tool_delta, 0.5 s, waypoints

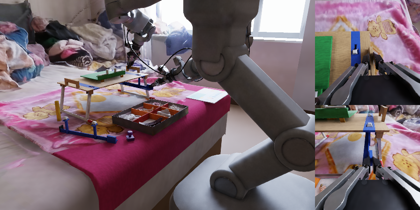R -38 368 1360, -70 48 52, 60 0 80, 9. L -174 290 1519, -34 86 38, 61 -10 78, 10. Camera 466, 0 33 94, 100 0 0

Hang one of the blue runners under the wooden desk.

R507500497500502500491 L499501500500500500490
